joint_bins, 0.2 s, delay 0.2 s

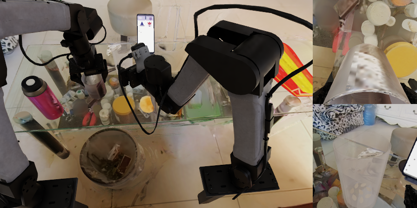R joints 40 116 41 65 10 2, 398 14 102, 86 49 -18, 50 -87 1, 94. L joints -21 113 86 -61 0 -31, 349 146 70, 2 -1 -100, 17 -99 1, 70. Camera -102 -17 572, 56 -8 -83, -9 -100 3

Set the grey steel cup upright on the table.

128 128 128 128 128 128 255 128 129 129 127 128 128 255
